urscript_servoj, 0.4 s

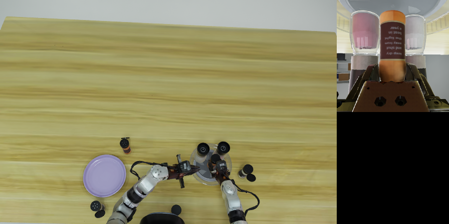R joints -4 -43 18 11 41 8 10, 340 -211 103, 86 25 -45, -27 96 1, 37. L joints -32 7 -31 -18 -11 55 -37, 265 -120 238, 24 -91 -34, 97 26 -1, 0. Camera 21 -2 1218, 44 0 -90, 5 -100 2
servoj([-0.0765, -0.7470, 0.3201, 0.1904, 0.7177, 0.1440, 0.1667]) # right
rq_move(138) # right
servoj([-0.5663, 0.1203, -0.5332, -0.3156, -0.1881, 0.9626, -0.6494]) # left
rq_move(255) # left

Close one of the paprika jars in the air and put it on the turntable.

servoj([-0.0997, -0.7025, 0.3425, 0.2985, 0.6759, 0.0739, 0.2101]) # right
rq_move(255) # right
